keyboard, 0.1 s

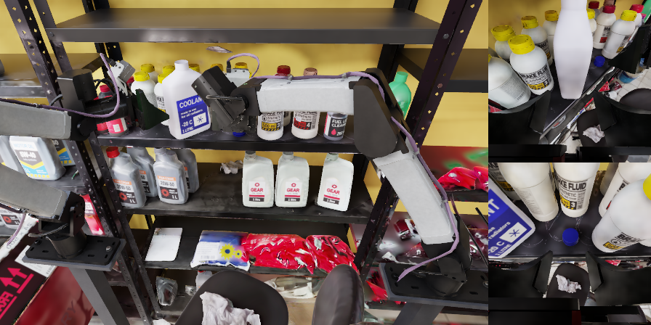R -26 397 728, 6 41 91, 100 3 -8, 62. L -245 358 738, 74 6 67, 67 -1 -74, 80. Camera 460, -1 59 81, 100 1 0

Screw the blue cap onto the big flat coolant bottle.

R> a1 w1 x1
